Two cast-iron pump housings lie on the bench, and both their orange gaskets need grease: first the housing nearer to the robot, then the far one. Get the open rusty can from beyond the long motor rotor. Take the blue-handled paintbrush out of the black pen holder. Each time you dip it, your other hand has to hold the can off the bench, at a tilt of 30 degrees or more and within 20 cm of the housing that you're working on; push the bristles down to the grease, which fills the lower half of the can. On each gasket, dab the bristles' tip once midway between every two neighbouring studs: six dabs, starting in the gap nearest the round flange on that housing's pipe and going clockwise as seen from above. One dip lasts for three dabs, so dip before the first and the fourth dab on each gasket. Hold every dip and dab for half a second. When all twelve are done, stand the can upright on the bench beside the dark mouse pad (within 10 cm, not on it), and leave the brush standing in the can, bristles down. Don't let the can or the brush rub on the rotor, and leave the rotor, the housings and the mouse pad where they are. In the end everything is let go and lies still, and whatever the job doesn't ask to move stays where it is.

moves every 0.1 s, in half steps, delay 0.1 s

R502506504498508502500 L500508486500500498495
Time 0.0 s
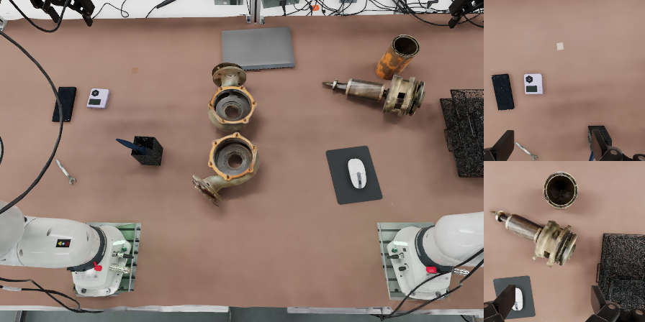C571 R652663398502600496600498501088e645597282 L386663408495600497599505487088e383600292

R502512510494514506500 L500514474500498494495
R504528522488532514493 L502526448500498490491
R506540534482548520493 L502534426502496484500
R508548546476562526489 L503540396504494478492
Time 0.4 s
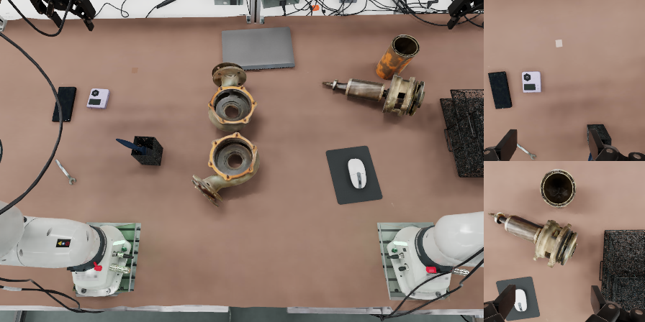C571 R653666399498600493599501490081e646599287 L387668405497600495599502488079e383599289

R508552556474568530500 L503546376504494476500
R508554562472572532492 L503552358506494474492
R506552562472572532500 L503556350506496472495
R506550562472572530493 L505560348508496470491
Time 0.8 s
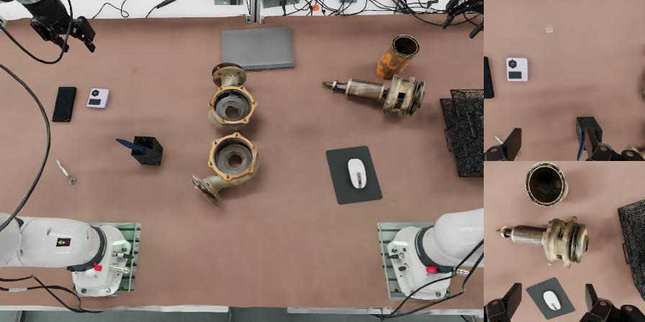C571 R654676405480597484589511455073e650604299 L387676390508599494599491492071e381596275

R506546560472572530500 L505562348508494470495
R504544560472572530493 L507562350508494470491
R504542558472572532500 L509564352508494472500
R506544556472572532493 L513564358508494472491
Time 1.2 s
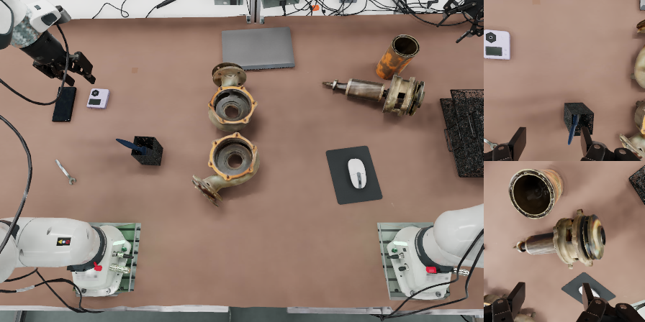C571 R655685412462591483567514428068e655611310 L387685372520598495598479496064e380595259

R506544556472572532500 L515566364510494472500
R506552556472572530493 L523574382510494474492
R504560558472572530500 L529580398510496478500
R496582560476568528493 L533578424510496482492
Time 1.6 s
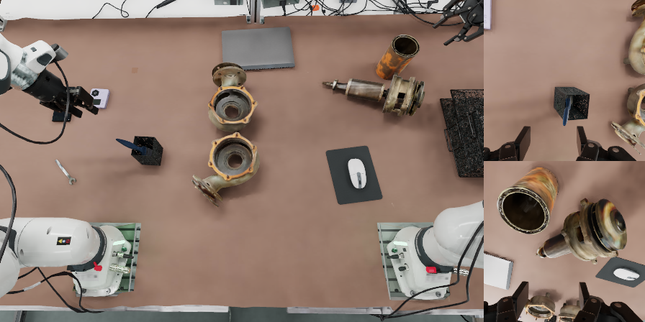C571 R657695420441580489530509405059e661619317 L389698352533594496594467499054e378597243

R488602556478564526500 L534574444510498486495
R480606540482548520493 L532562464508500490491
R474602524486534514500 L532552476508500492495
R474572514492520510492 L530536486508500494491
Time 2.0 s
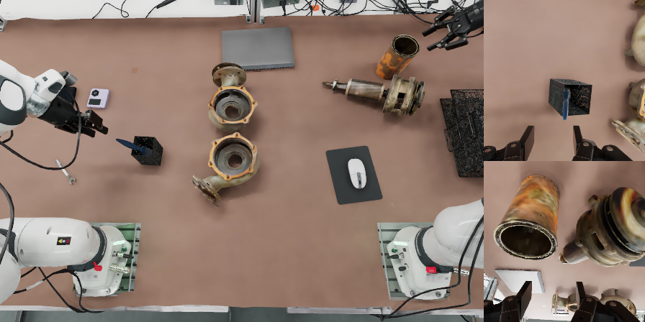C571 R656712426432573498504501400052e663624321 L392710345537593498593463500045e378598238

R474544510496512506500 L528526492506500494500
R480514508500508504500 L522512496506502496500
R484498508500506502500 L516502500506502496500
R488490508502506504500 L512498502506502496500
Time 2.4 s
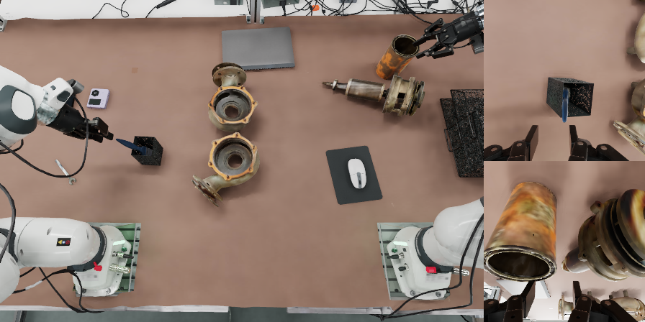C571 R654719427431572499501499400048e663627323 L394714344538593498593462500040e377598238

R488488506500506504500 L512496504506502496500
R490488506500506504500 L512496502506502496500
R490488506500506504500 L512496502506502496500
R490488506500506504500 L512496502504502496500
R490488506500506504500 L512496502504502496500
R490488506500506504500 L512496502504502496500
R490488506500506504500 L512496502504502496500
R492490504 L512496502504502496500
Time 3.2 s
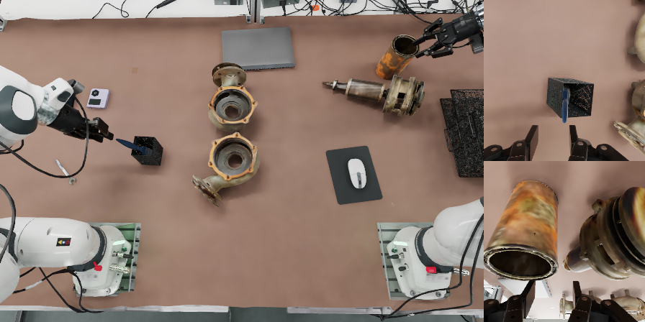C571 R653719427430572500500499400048e663627323 L394714344538593499593462500040e377598238

R494492500 L510496502
R496494498 L506498500
R498496496 L504498500
R500496496
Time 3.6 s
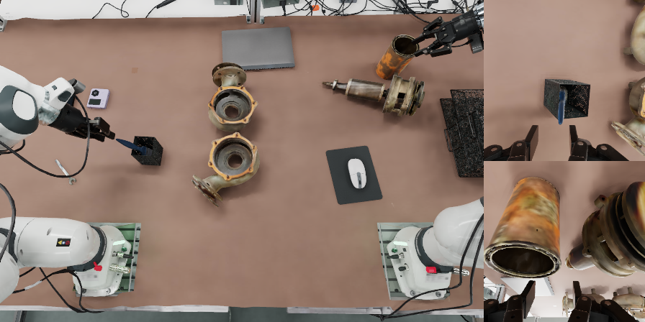C571 R652718428430571501499499400048e663627323 L395714344539592499592461499040e377598238

R500496496
R500496496
R500496496
R500496494
R500496494
R500496496
R500498496
hold
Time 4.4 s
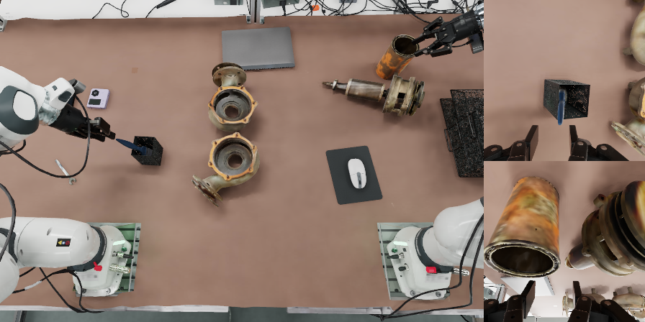C571 R652718428430571501498499400048e663626323 L395714344539592500592461499040e377598238

hold
hold
hold
hold
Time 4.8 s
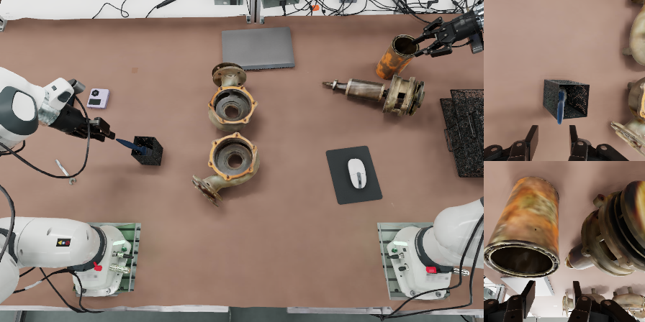C571 R652718428430571501498499400048e663626323 L395714344539592500592461499040e377599238

hold
hold
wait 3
R500508510504498500500 L508510504496492500500
R498516520506494500500 L518518508492484500500
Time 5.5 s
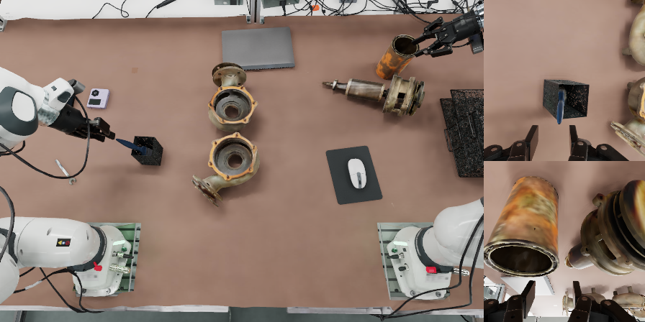C571 R652718428430571501498499400048e663626323 L396714344540592500592460499040e377599237

R494532518506496500500 L528542510494488500500
R490548514 L534564508496492500500
R488562510502496500495 L536584506494496502493
R486568506502496502495 L534594506494500504493
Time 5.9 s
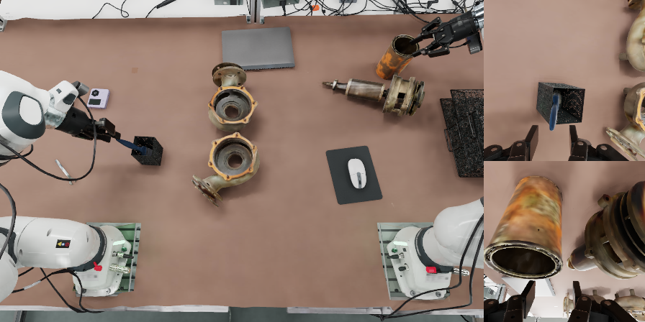C571 R651721428430571502498501400048e663627323 L401718345542591503591458503040e376598240

R486562506502498502494 L526590506494502504491
R488556508 L522580508494502504500
R490544508 L514564508494502504500
R492534508 L510550508494502504500
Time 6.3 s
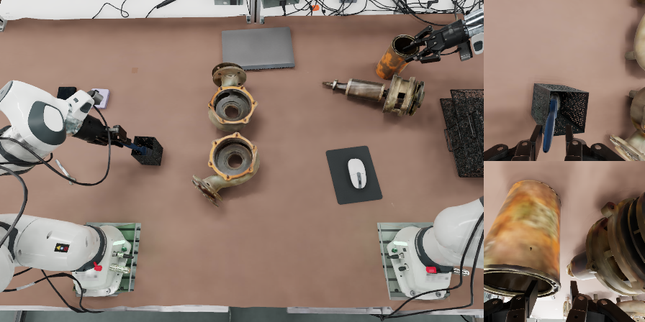C571 R649728428429571502498501400042e663628325 L405728345542591503591458503030e376596248

R496524510 L504536508494502504500
R498518510 L502524508
R498516510502496498460 L500518510496502502470
R498514510502496498460 L500514512498502502470
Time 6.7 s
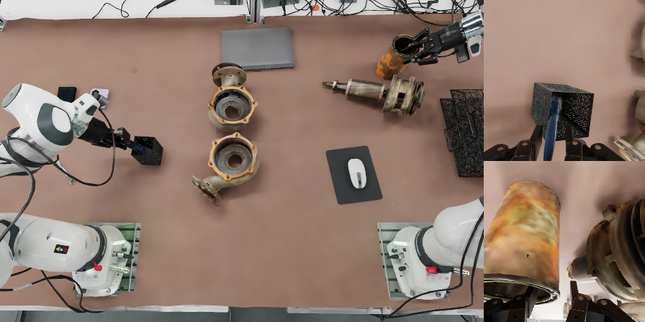C571 R649729428429571502498501400041e663629325 L405731344541591502591459504030e376595252

R498514510502496498460 L500514512498502502471
R500514508502496498475 L500514510498502502486
R500514508502496498485 L500516510496502502490
R500514508502496498485 L500516510496502504490
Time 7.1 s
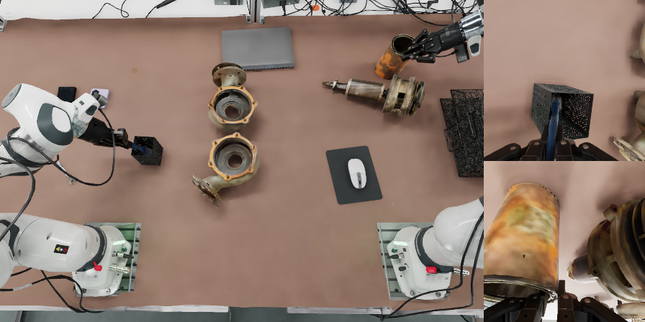C571 R648729428429571502498501400015e663629325 L405731344541591502591459503010e376595252

R500514508502496498485 L500516510496502504490
R500514508 L500516510
R500514508 L500516510
R500514508 L500516510
R500514508 L500514508
R500514506498498498490 L496514506
R502514506494500498490 L494512500
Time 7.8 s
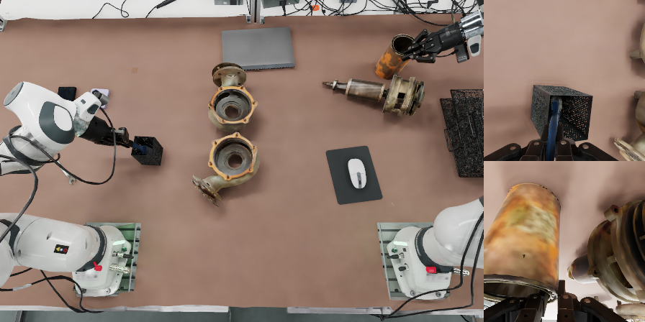C571 R648729428429571502498502400015e663629325 L406731346541591502591459503010e377595253

R502514504 L492512496
R502514504 L494512494
R502514504 L494512494
R502514504 L494512494
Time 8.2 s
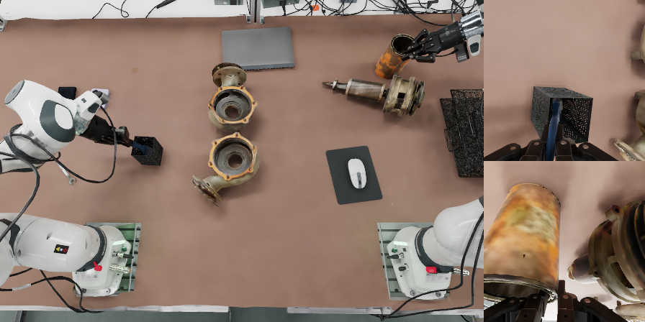C571 R648729429430571502499502400014e663629325 L406731346540591502591460503010e377595254

R502514504 L494512494
R502514504 L494510494
R502514502 L494510492
R502514502 L494510492
R502492504 L496498494496498508490
R502470506 L498486494498498514490
R502424512 L502470494498498524490
R504376514 L504454494498498530490
R506332514 L502432494500496534490
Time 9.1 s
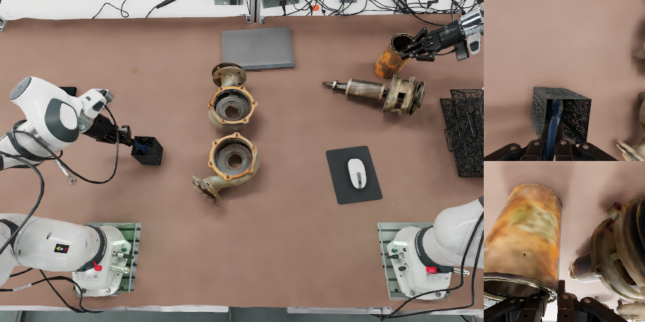C571 R648726431430571502498501400014e662629325 L408730347533595500595467502010e379595253

R510302510 L502414494502496534490
R508290502 L500392494504494534490
R508290494496498496490 L498380492506494534490
R482310468492494492490 L494366490506494530490
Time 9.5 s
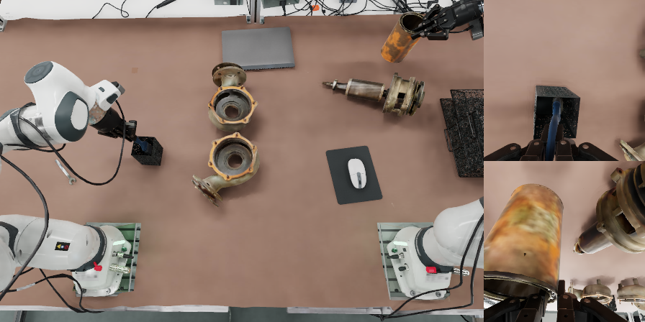C571 R647701435429570503498502400014e661625322 L412720348518598499598482501010e382596246

R460332446490492488490 L490360490506494526490
R421380407486486482490 L488356490504492522490
R389418379484482478490 L490356490504492520490
R365452355482480476490 L504364490502490514490
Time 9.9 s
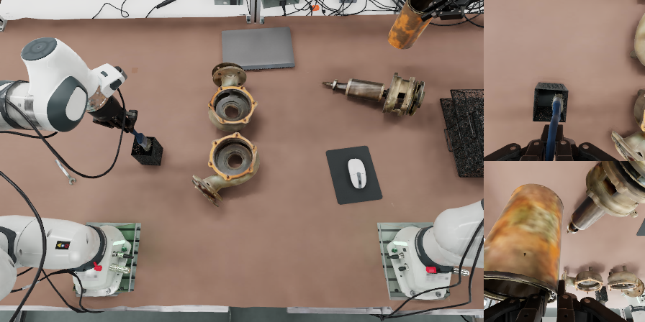C571 R638683428433574496505499400014e656618316 L416701347509600500600491500010e383599237

R355472337482480476490 L516372490500488508490
R359480331484482474490 L534390492498484500490
R367482333486484474490 L550402490494482494490
R373482333488484472490 L568418488492480484490
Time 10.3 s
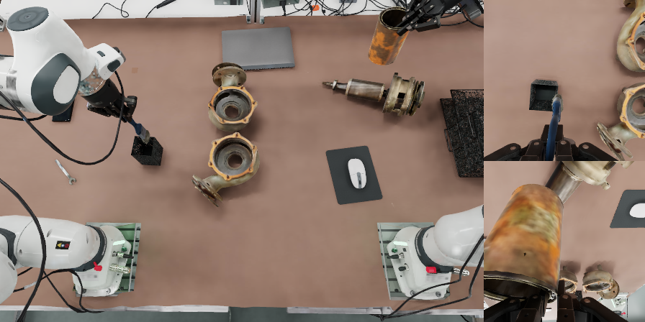C571 R612682409442579480518489402014e647608306 L422685348510600499599490503010e383600234

R377482337488484472490 L582430489490480478490
R379482341490484472490 L590440491488480476490
R379484345490484472490 L592446493484480474490
R381490351492486472490 L594448493484482474490
